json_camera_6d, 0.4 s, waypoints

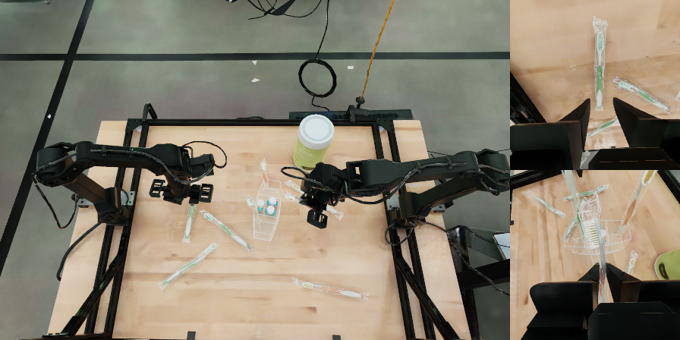R 140 87 925, -55 29 79, 23 -85 47, 7. L -215 103 998, 0 57 82, 99 10 -6, 32. Camera 1035, -2 -42 -91
{"right": {"position": [0.140, 0.087, 0.925], "rotation": [-0.806, -0.435, -0.402, 0.226, -0.854, 0.469], "gripper": 0.007}, "left": {"position": [-0.215, 0.103, 0.998], "rotation": [0.115, -0.818, 0.563, 0.993, 0.097, -0.063], "gripper": 0.032}}

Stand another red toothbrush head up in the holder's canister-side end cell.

{"right": {"position": [0.123, 0.061, 0.898], "rotation": [-0.657, -0.415, -0.630, 0.170, -0.895, 0.412], "gripper": 0.000}, "left": {"position": [-0.215, 0.103, 0.998], "rotation": [0.115, -0.818, 0.564, 0.993, 0.096, -0.062], "gripper": 0.033}}
